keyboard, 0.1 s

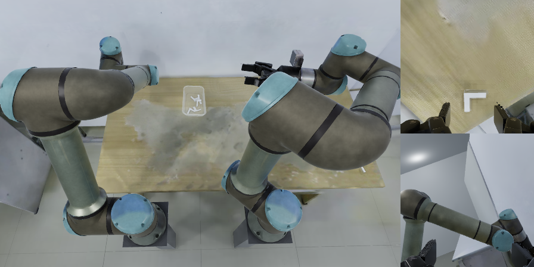R 135 592 541, -99 -10 6, 2 37 93, 87. L -395 940 774, -20 97 17, -61 1 -79, 55. Camera 994, 0 88 48, 100 0 0

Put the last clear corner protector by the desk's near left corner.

L> d28 r1 w2 k1 e6
